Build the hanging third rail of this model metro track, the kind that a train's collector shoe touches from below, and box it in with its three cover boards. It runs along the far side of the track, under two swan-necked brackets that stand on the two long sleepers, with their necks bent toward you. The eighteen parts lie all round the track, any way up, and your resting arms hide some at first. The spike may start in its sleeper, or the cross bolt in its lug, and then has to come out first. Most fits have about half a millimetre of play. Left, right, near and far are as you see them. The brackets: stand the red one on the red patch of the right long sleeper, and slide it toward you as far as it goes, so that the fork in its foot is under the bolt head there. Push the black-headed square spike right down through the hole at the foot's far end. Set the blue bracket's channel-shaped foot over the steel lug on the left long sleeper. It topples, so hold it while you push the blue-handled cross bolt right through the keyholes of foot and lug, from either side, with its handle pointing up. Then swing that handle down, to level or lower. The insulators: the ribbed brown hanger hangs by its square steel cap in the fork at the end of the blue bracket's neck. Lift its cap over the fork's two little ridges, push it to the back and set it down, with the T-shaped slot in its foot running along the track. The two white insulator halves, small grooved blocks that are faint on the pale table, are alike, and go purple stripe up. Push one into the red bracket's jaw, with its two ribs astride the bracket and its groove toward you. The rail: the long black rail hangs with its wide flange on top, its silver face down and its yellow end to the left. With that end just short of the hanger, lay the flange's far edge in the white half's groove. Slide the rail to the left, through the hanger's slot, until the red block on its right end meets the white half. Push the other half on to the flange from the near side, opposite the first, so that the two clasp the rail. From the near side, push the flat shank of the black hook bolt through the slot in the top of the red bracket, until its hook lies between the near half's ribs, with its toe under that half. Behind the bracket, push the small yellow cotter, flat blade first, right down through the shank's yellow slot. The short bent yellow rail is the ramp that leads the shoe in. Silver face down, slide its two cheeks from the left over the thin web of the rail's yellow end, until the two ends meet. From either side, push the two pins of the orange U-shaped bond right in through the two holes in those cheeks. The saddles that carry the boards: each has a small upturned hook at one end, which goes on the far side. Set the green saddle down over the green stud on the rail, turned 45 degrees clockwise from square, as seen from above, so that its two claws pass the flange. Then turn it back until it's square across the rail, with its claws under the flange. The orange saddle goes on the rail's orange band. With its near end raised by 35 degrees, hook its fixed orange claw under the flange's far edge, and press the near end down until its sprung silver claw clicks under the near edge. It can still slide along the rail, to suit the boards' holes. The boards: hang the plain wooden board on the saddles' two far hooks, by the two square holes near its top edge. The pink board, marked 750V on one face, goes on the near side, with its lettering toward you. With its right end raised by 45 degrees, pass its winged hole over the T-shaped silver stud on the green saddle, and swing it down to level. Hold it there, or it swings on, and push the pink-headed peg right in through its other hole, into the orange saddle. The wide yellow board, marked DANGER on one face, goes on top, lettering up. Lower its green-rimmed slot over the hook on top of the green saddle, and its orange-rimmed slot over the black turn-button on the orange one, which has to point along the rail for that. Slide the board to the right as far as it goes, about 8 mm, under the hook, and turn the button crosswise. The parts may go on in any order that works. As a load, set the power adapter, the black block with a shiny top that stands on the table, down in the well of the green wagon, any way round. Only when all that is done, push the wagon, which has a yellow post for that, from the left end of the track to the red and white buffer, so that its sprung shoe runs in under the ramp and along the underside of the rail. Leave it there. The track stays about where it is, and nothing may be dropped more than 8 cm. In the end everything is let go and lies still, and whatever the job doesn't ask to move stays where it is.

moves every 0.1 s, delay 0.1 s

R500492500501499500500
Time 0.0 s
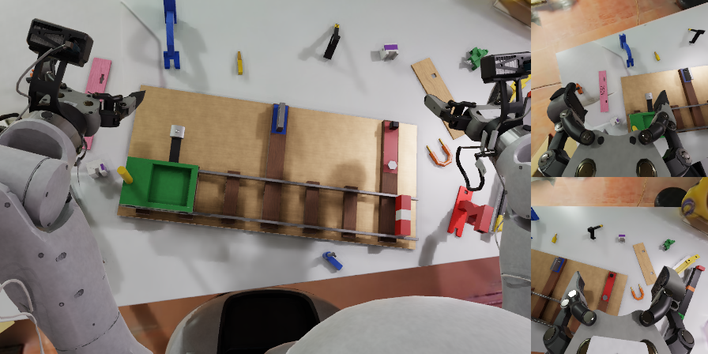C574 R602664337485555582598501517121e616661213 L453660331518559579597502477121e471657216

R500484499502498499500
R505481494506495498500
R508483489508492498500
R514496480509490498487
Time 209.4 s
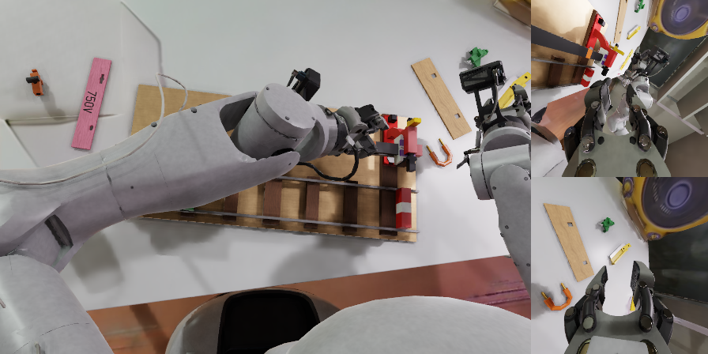C574 R641682344546555570577436500043e636654226 L563661313581553526544417533024e441616264

R521509515497528521500 L474498491529515505505
R518515513497528522505 L473501500530515505500
R515518512497527522500e466497541 L474502506529515505500
R511522511496527522500e468492542 L475505514529514505500
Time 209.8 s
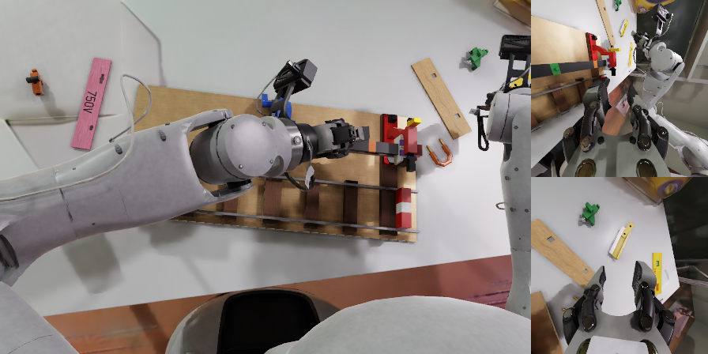C574 R651688348551573546586460468050e625655242 L553660312585544528550415483028e433610259

R508525510496527522500 L477506518530514505500
R506523509496524520500 L479507521529513505500
R506521508496522518500 L481507523529513505500
R505518508498515512500 L483507525530513505500
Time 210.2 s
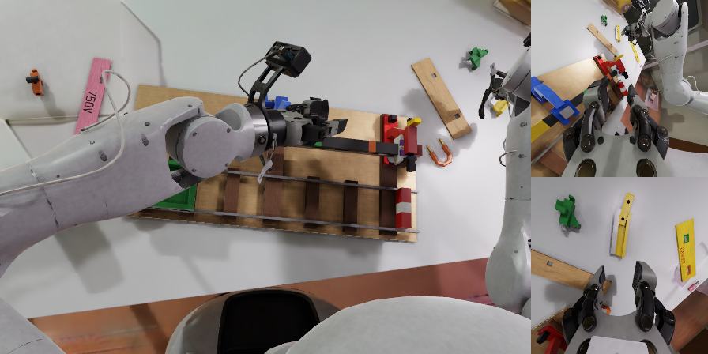C574 R655698350542587527579480442050e618651255 L546661319589537528546433442028e431607258

R505517507499508507500 L486506525530514505500
R503514504499504504500 L488506523527513504500
R502510503 L489505523524511503500
R501504503e494498503 L491505521516507502500
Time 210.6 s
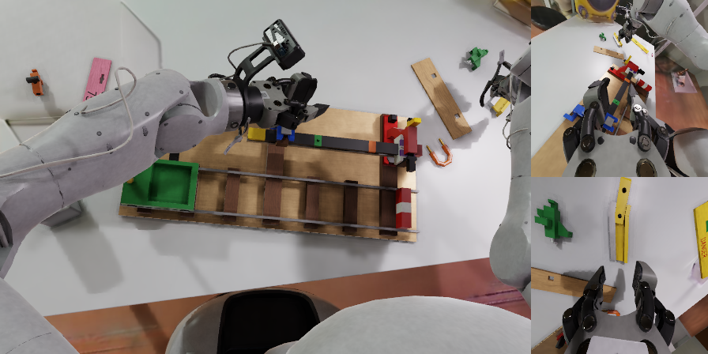C574 R658705352536591521573486433050e617646262 L539663330593529522531471409028e434608262

Re494500502 L492504520509504502500
R497500502 L495502516505502501500
R498500502 L497501513
R498499502 L499500506
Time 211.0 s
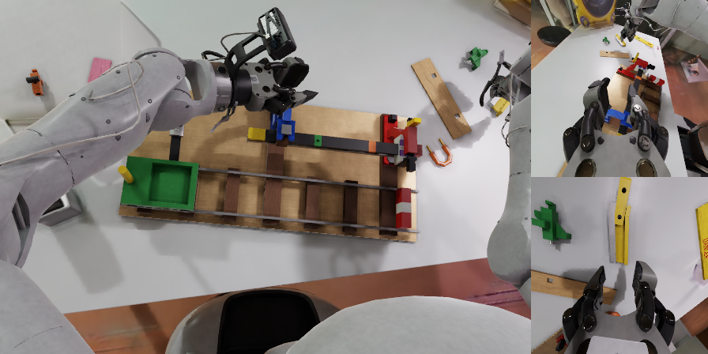C574 R658705352536591520573486433050e616645263 L537665336593529521528479406028e438609264

R498499501 L500499503
L501498501
L502498501
L502499501
L502499501
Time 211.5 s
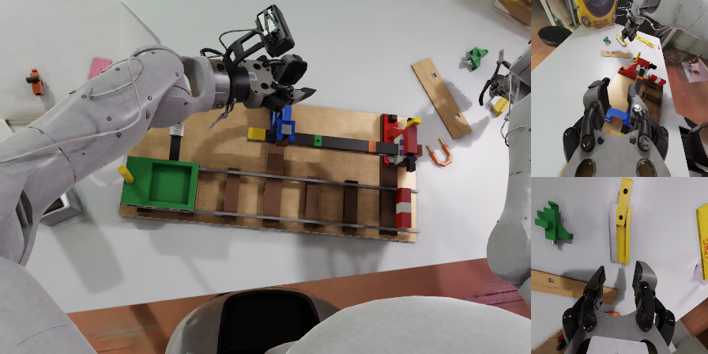C574 R658705353536591521573486433050e616645263 L537665336593529521528479406028e438609265

hold
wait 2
R503508502
R506515503
R507517503
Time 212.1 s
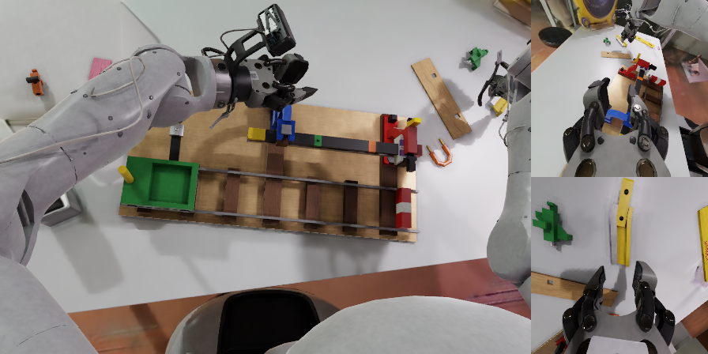C574 R658707353536591521573486433050e616645264 L537664337593529521528479406028e438610265

R508515503
R507512503
R506510502
R504506501
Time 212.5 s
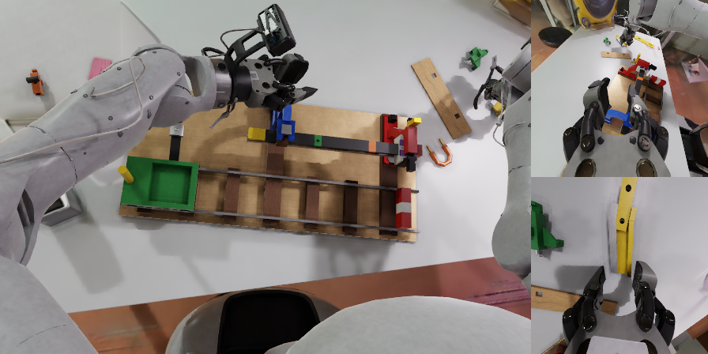C574 R660713354536591521573486433050e617642266 L537664337593529521528479406028e438610265

R503503501
R503501501501500500460
R503500500501500500460
R502500500500501500463
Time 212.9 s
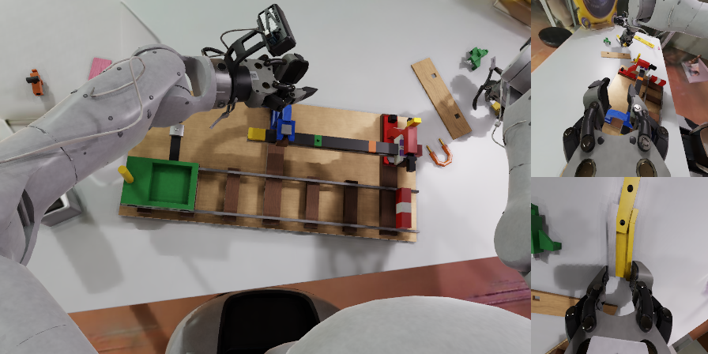C574 R661715355536591521573486434038e617642267 L537664337593529521528479406028e438610265

R502500500500501500463
R502500500500500500463
R502497499
R502494499
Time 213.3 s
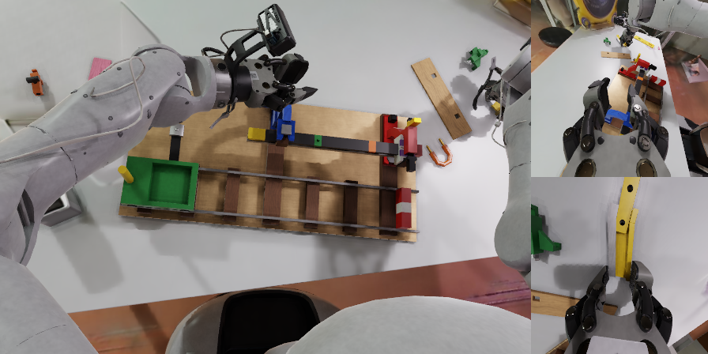C574 R661715355536591521573486433038e617642267 L537664337593529521528479406028e438610265

R501488501
R501483501
R502478502
R502475501
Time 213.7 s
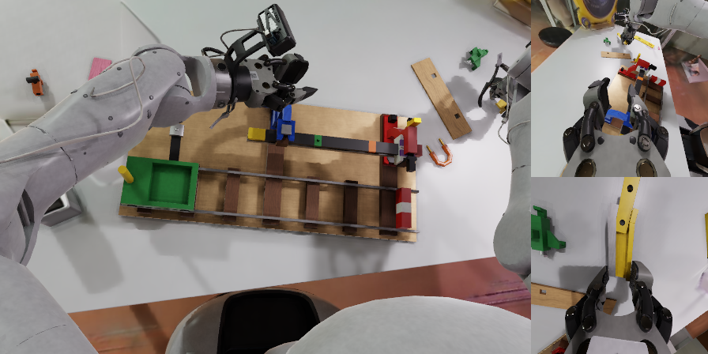C574 R661710354536591521573486433038e617642266 L537664337593529521528479406028e438610265

R502484502
R501494502
hold
hold
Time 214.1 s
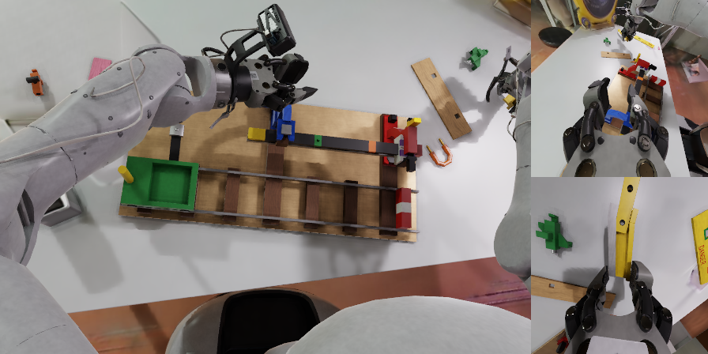C574 R661705355536591521573487433038e618643265 L537664337593529521528479406028e438609265

R501491500501500498490 L503498499
R501483500502499497490 L507497499501500501500
R501478502507496489490 L509496498501500502500
R501476502510493482490 L509495498
R497474500513490477490 L510494497502499505500
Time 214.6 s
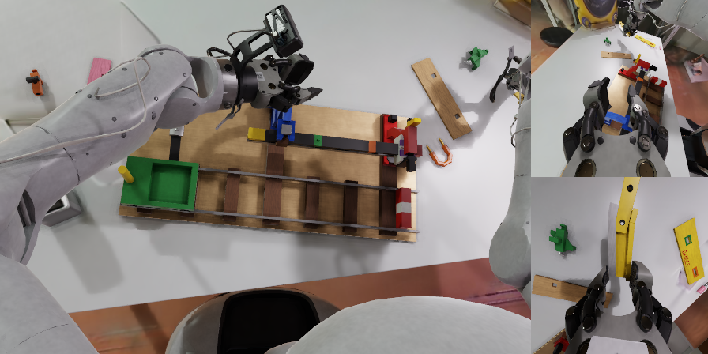C574 R663697355546584528574482435038e617647260 L539664336593530522529481406028e438609265

R498470499515489474490 L511495498503498509500
R497470497515488473490 L512492496503499510500
R498470497514486473490 L511493497504499510500
R499470496513485473490 L513492497504497510500
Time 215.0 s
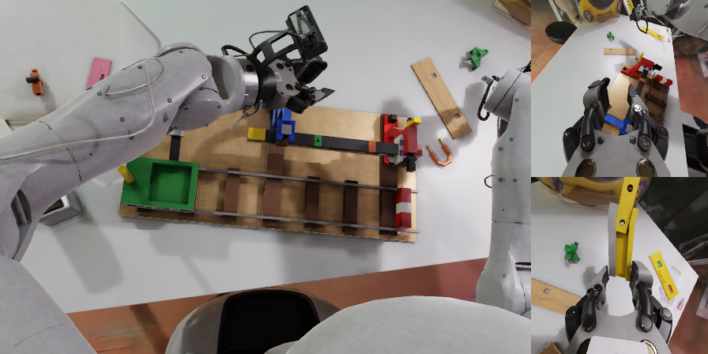C574 R663681356567548556574464443038e617657242 L545662336587542527534490407028e438605266

R500470495513485472490 L513494496503494512500
R493472494512485472490 L516492494503494512500
R487474494511484472490 L518491494503494512500
R479479495509483472490 L518491494502493511500
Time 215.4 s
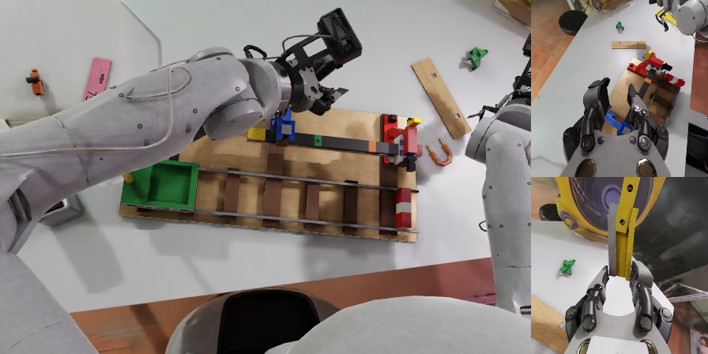C574 R660669355566512574568447449038e623659229 L549660336576553538544501410028e439602268

R475484496508483472490 L518491494501492510500
R470491497507482472490 L517492494500491509500
R469495497506482471490e513496490 L518493494499491508500
R468498498506483471490e511496495 L518493494498490507500
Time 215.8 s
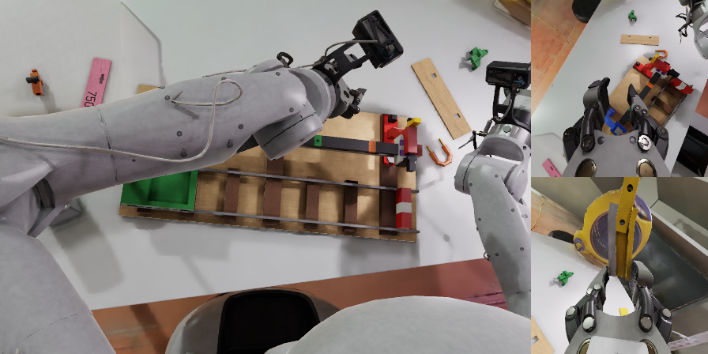C574 R646660354537475590551424458037e631657221 L555657334558564550558510419028e447599275

R470500498506484472490 L517493495497489506500
R469501500505483471490 L518493495496490504500
R469501500505482471490 L517493496496489503500
R469501500506482472490e510494513 L515495499495489503500
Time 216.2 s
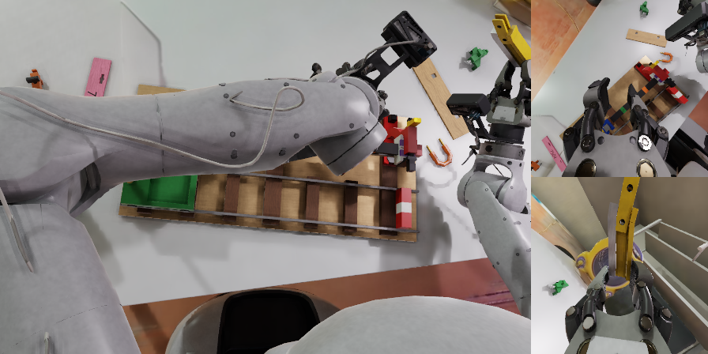C574 R633660353504461592529412461037e636655222 L560655333546570555570510429028e456598280

R469501501507482472490e507495516 L515497499495491502500
R471500502507482474490 L512500502495491501500
R471500502506480474490 L511503502494491501500
R470500502506479474490 L509505503493491500500
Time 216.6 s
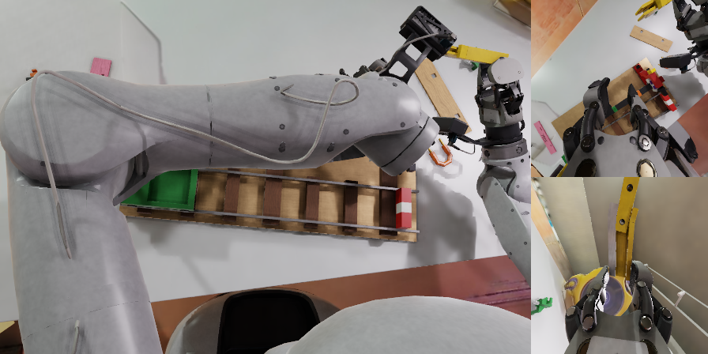C574 R618661352461460583504409458037e640652229 L566655332535576555580507440028e467597284

R471500502506479474490e507488529 L509506504493492499500e518509502
R470500502505478474490e504487530 L507509505493491499500e516512501
R471498503504478476490 L506512504492491498500
R471498504504478476490 L505512504492492498500
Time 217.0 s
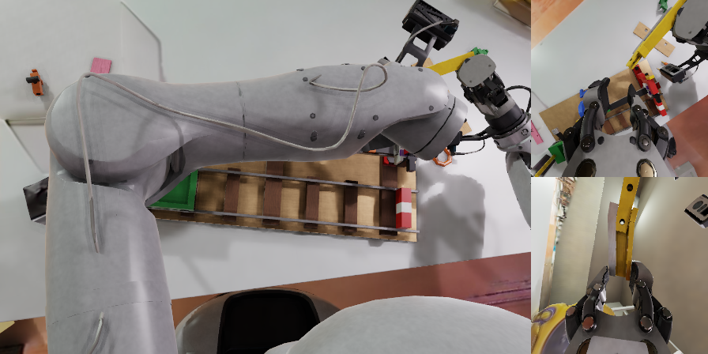C574 R603664351424478561485414451037e644647240 L569658334529580552587501450028e474600285

R470499503503477475490 L503512505492493498500
R470498503502477475490 L503511504494495498500
R470497504501477476490 L503511504496497499500
R470497504501479479490 L503510503497498499500
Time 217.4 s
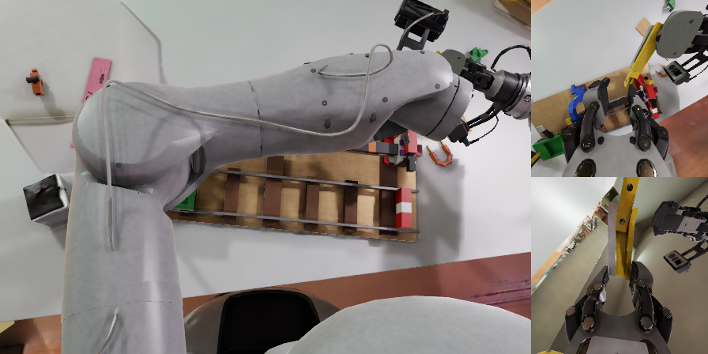C574 R591667350405511530473423443037e644638255 L570662336526584547591495459028e479603284

R471496505501482481490 L503509503497498499500
R474496504501488487490 L502507503
R475496504501492493490 L502505502
R481500501500496497490e498487511 L501504501
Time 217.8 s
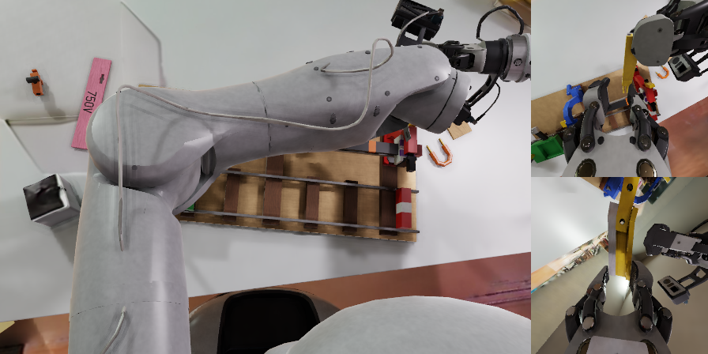C574 R581667351406533509469430436037e638630268 L571665338526586545592493461028e481605284

R486499501e504489506 L501505501
R498503499 L501503501
hold
R500498501
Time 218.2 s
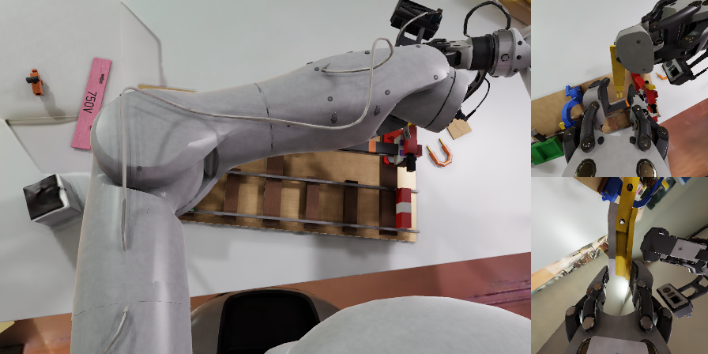C574 R576667351407535506469430436037e638627270 L572666338526586545592492461028e482606284

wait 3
L501507501
L502513504500500499500
L501511502
L500509503
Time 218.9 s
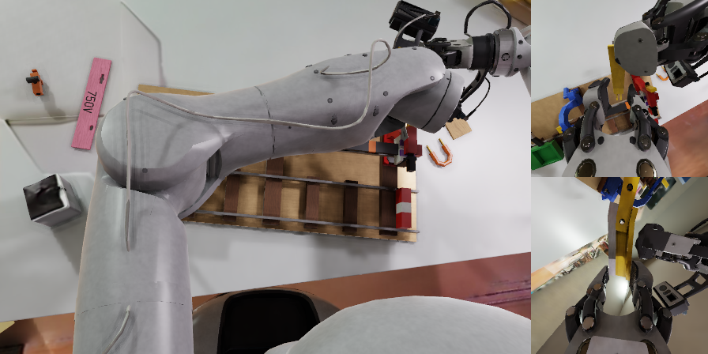C574 R576667352406535507469430435037e638627270 L572669339527585545592492461028e482607283

L502507504
L502508504
L502506502
L501505502
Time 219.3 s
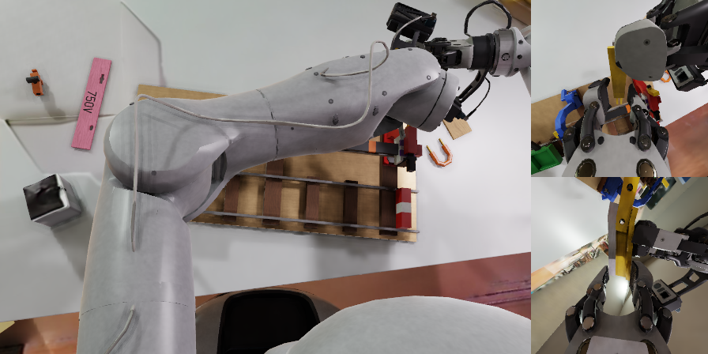C574 R576667352406535507469430435037e638627270 L573672341527585545592491461028e484609283

L501505503
L501506503
L501505502
L501504501
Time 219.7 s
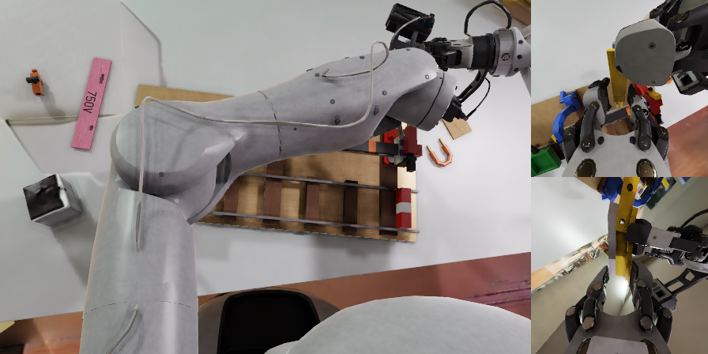C574 R576667352406535507469430435037e638627270 L573674342527585545592491461028e485610283

L501502501
hold
L500500500501500500472
L500500500501500500472
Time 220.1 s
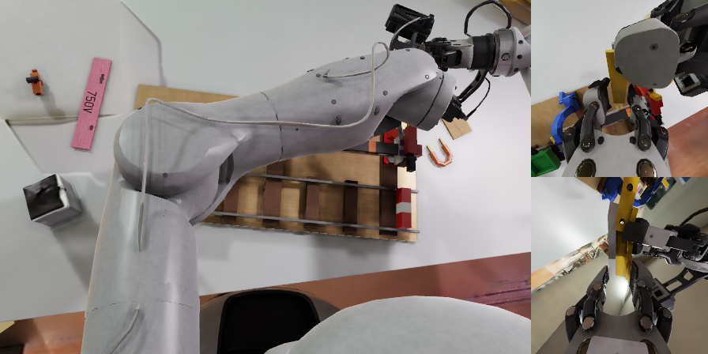C574 R576667352406535507469430435037e638627270 L574675342527585545592492461023e486610283

L500501500500500500478
L500501500500500500478
L500501500500500500478
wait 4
R500500500500500499514
R500500500500500499507
R500499500500500500505
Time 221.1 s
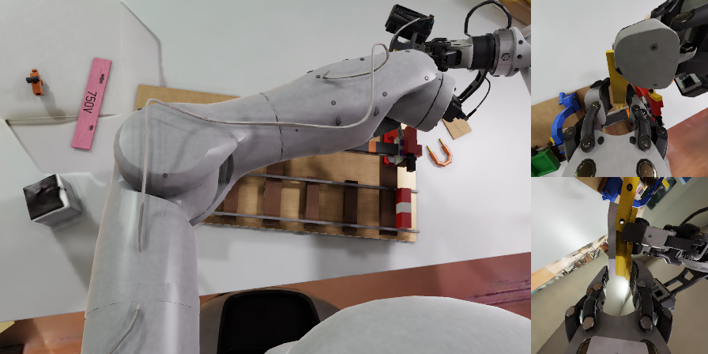C574 R576667352407535507469430435045e638627270 L574675342527585545592492461023e486610282

L501498500
L500498500
hold
R503500500
R506499499
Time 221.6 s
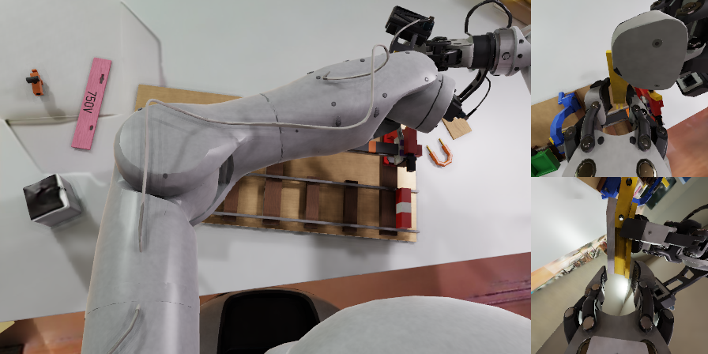C574 R576667352407535507469430436044e638627270 L574675342527585545592492461023e486610282

R511496500
R514494500
R510495501
R509495501e506492501
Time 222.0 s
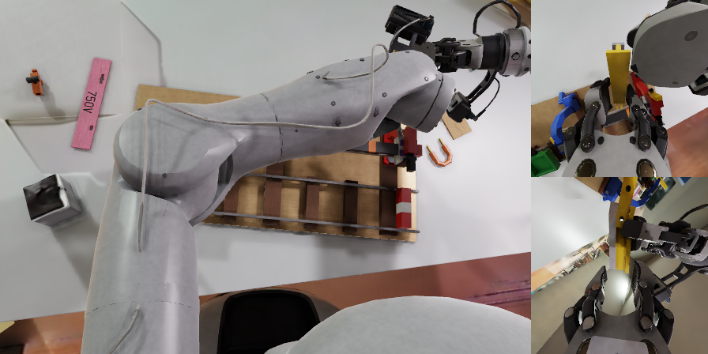C574 R580666351407536506469430436044e640626270 L574675342527585545592492461023e485610282

R509495500e507491501
R511498500
R508498500
R507498500
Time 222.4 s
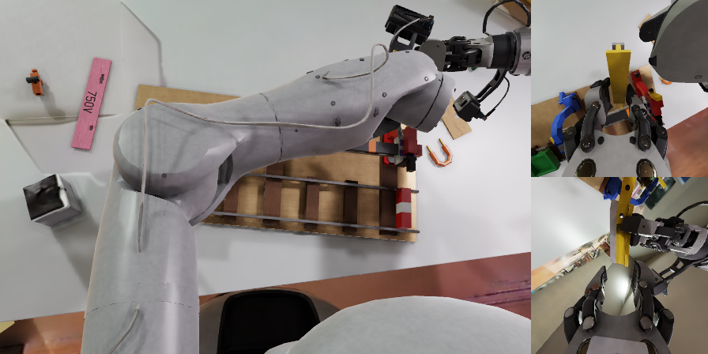C574 R583664351407535507469430436044e642624270 L574675342527585545592492461023e485610282

R507497500
R507497500
R505497501
R503498501
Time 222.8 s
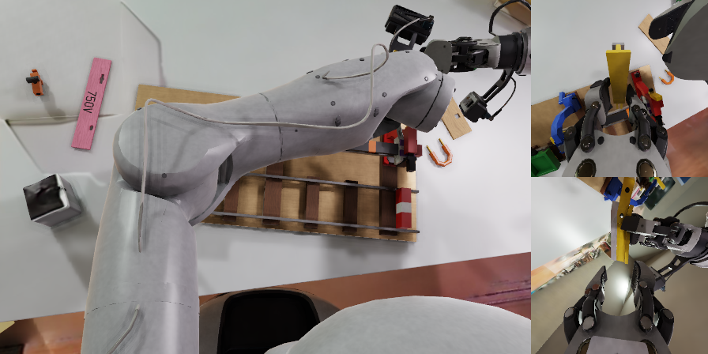C574 R586663351407536506469430436044e643623270 L574675342527585545592492461023e485610282

R501498501
R500498501
hold
hold
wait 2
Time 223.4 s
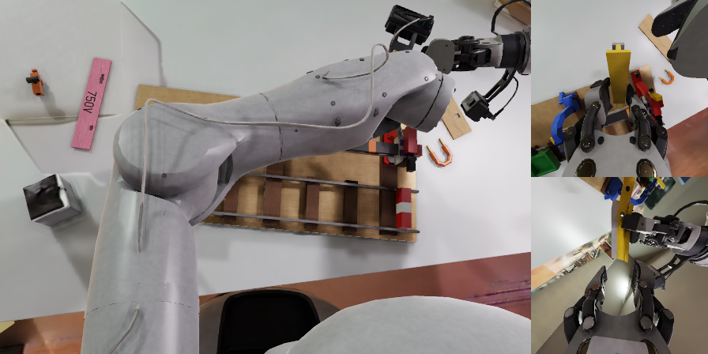C574 R586663351407535507469430436044e643623269 L574675342527585545592492461023e484611282

hold
R502502496498501501500 L495499504500500497490
R504504493496502501500 L489498507500500494490
R507508489494503501490 L480498511499498486490
R508509488493504502490 L477498511498498480490
R511513484491505502485 L468499514496493477490
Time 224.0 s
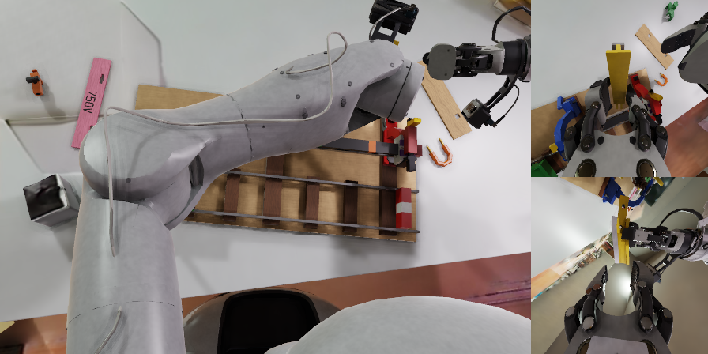C574 R588664348406534508468425441038e646624266 L569673346540580545589478461023e476614280

R513515480489506503490 L466499514493490475490
R514518476487507503485 L463501513490486475490
R514521474486508503490e522501474 L460502513488483477490
R514522473486508503487e521499474 L460502511485481479490
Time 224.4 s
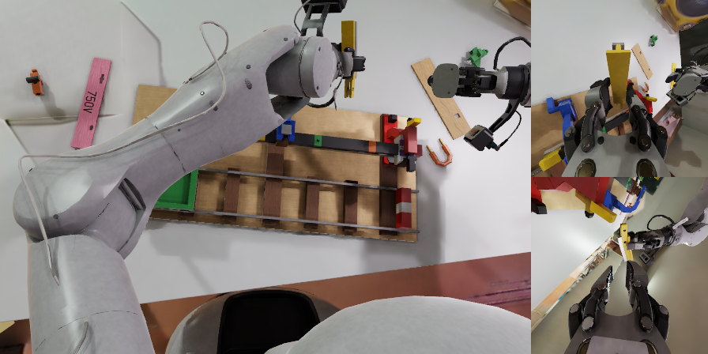C574 R593670339405529513469414460018e654627256 L554672352560566544578440483023e460624270

R515525470485507503491 L459503510483479481490
R513525471484508504487 L458505508482478485490
R512526471484508503491 L457506506481477488490
R510524472486507503500 L458505503481476490490
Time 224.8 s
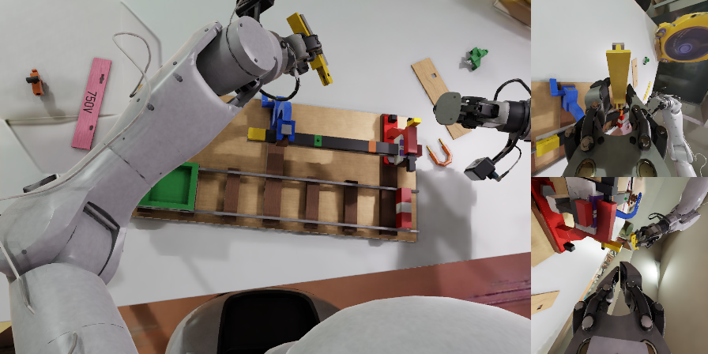C574 R597678329405526518471406483000e660627247 L536673356560565546562425525023e454630262

R509523475487506502500 L459507500481476492490
R507522477488506502500 L460508496480476496490
R505519479489506502500 L460509494479476499490e488492499
R503517482493503501500 L465508491480477501490e474466512
